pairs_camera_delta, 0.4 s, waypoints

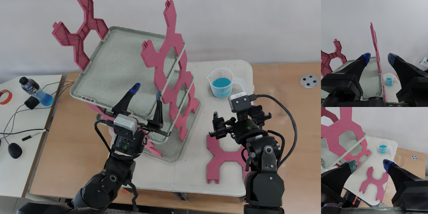R 192 10 810, -19 -45 87, 95 -30 5, 65. L -28 -42 663, 33 -94 3, 93 31 -19, 46. Camera 993, -23 -46 -86

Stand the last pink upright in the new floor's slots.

R: position x=+37 y=+33 z=+56 rotation rx=-5.7 ry=+6.9 rz=+6.6 grip=+1 | L: position x=+6 y=+13 z=-10 rotation rx=+10.9 ry=-6.5 rz=-0.6 grip=+9
